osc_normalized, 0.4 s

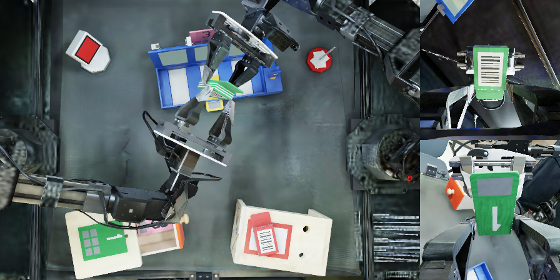R 130 -25 252, -86 49 -14, 34 76 55, 44. L 101 -29 275, 91 -42 0, 35 76 54, 43. Camera -1 1 853, 5 -2 -100, 0 -100 2

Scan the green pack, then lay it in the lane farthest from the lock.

[-0.001, -0.006, -0.002, 0.000, 0.000, 0.000, -0.01, 0.000, 0.000, 0.000, -0.001, 0.002, -0.005, -0.97]
